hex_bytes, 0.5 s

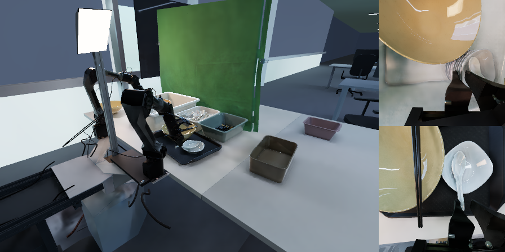R -55 496 890, 25 95 20, 57 2 -82, 30. L -297 426 1310, 43 90 4, 75 -33 -58, 20. Camera 572, 0 40 91, 100 -1 0

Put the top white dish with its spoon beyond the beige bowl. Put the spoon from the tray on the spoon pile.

7E27FC87B8008017FAB187F9800859800800800CB9
